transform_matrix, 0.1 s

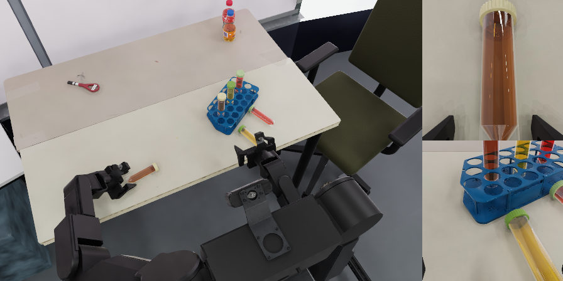R 449 -225 80, 94 2 -33, 2 -100 -1, 99. L 522 216 21, 23 -71 -67, -97 -15 -18, 57. Camera -170 208 1205, 51 -23 -83, -42 -91 0
right matrix: 0.330 0.019 0.944 0.449 -0.005 -1.000 0.022 -0.225 0.944 -0.012 -0.330 0.080; gripper: 0.099
left matrix: -0.024 -0.972 0.234 0.522 -0.692 -0.153 -0.706 0.216 0.722 -0.179 -0.669 0.021; gripper: 0.057

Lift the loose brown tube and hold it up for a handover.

left matrix: -0.033 -0.973 0.228 0.520 -0.688 -0.144 -0.711 0.208 0.725 -0.180 -0.665 0.018; gripper: 0.056
